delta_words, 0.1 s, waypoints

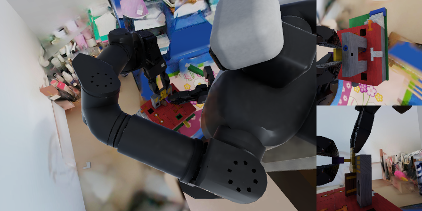R 53 811 322, -98 5 -17, 7 99 -9, 14. L 17 788 356, 24 92 -30, 78 0 63, 27. Camera 1000, 0 94 34, 100 0 0

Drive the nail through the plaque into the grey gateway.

R left 1 away 1 tipaway 0 close 14 L left 1 near 1 tipaway 0 open 13
